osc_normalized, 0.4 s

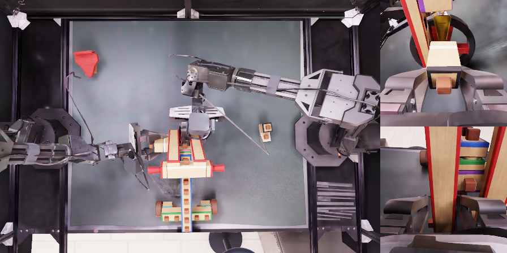R -16 -23 135, -83 1 -55, -1 100 4, 31. L -14 76 68, 16 -90 -40, -90 4 -44, 31. Camera 0 -1 846, 4 -1 -100, -1 -100 1

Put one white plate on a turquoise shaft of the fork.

[0.000, 0.000, 0.000, 0.000, 0.000, 0.000, 1.00, 0.002, 0.007, -0.001, -0.134, -0.008, -0.015, 1.00]
